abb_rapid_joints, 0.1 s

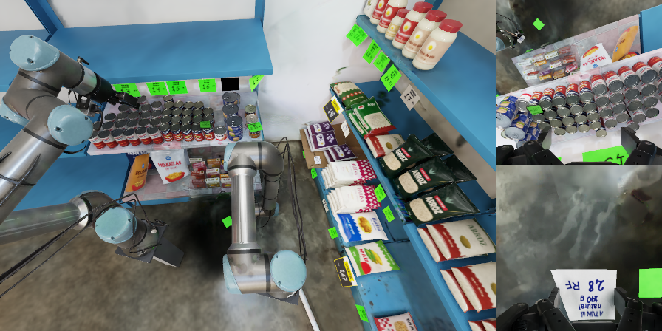R joints 106 -11 114 -196 -93 -26, 393 -71 121, 6 -4 -100, -66 74 -7, 71. L joints 72 -127 112 -102 -81 -16, 369 371 938, 49 1 -87, -1 100 1, 88. Camera -109 -200 1453, 53 13 -84, 24 -97 0
T_ROB_R: MoveAbsJ [105.8,-11.1,113.9,-195.7,-93.4,-25.9], vmax, fine, tool0;
T_ROB_R: g_MoveTo 70.9;
T_ROB_L: MoveAbsJ [72.2,-127.4,111.9,-102.3,-80.9,-16.1], vmax, fine, tool0;
T_ROB_L: g_MoveTo 87.6;

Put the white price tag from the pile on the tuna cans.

T_ROB_R: MoveAbsJ [107.1,-22.4,120.0,-192.0,-94.2,-23.5], vmax, fine, tool0;
T_ROB_R: g_MoveTo 60.6;
